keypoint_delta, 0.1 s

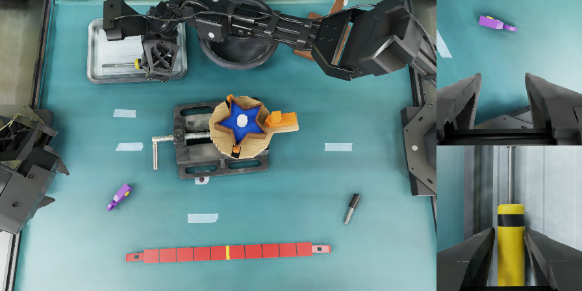R -173 656 348, -48 87 -4, -6 1 100, 25. L -266 492 53, 23 97 -11, -39 -1 -92, 40. Camera 674, -2 97 23, 100 2 0

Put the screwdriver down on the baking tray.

R502491501498499495497499506 L500500500
